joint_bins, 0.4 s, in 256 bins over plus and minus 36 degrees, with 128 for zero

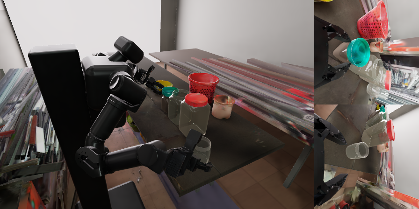R joints 35 -7 -58 -138 -5 40 74, 265 -436 139, 75 31 -58, 38 -92 -1, 103. L joints 26 56 22 -127 43 31 -33, 430 256 150, 59 -64 -50, -73 -68 0, 81. Camera -174 -873 762, 38 78 -50, 90 -43 1

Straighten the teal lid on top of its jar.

128 128 128 128 128 128 128 255 151 122 161 120 129 131 113 198
